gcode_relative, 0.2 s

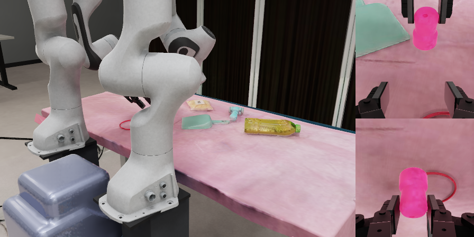R 336 87 126, -19 54 -82, -95 -31 2, 27. L 315 181 94, 25 -73 -64, -94 -33 1, 55. Camera -496 -880 517, 64 68 -35, 73 -69 -1

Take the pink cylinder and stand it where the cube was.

T1 G91 G1 X-1.0 Y-19.7 Z-0.2 A0.1 B-0.2 C-0.1 S0.0
T2 G91 G1 X0.0 Y0.0 Z0.0 A0.0 B0.0 C0.0 S55.0
